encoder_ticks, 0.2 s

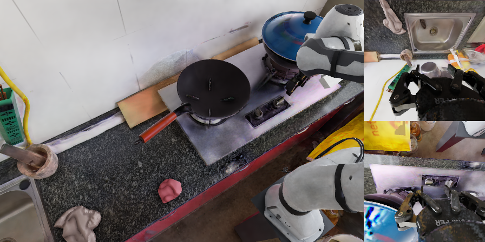R joints -10 -27 -29 -153 -16 128 -33, 301 -688 228, 0 0 -100, -8 100 0, 67. L joints 0 -63 11 -159 7 125 3, 349 511 412, 48 0 -88, 0 100 0, 88. Camera 51 -23 971, 42 -26 -87, -53 -85 0
1933,1738,1723,307,1866,3504,1674,67,2051,1328,2172,234,2125,3476,2080,88

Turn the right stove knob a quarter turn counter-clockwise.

1932,1744,1726,305,1863,3509,1677,67,2051,1328,2172,234,2125,3476,2080,88
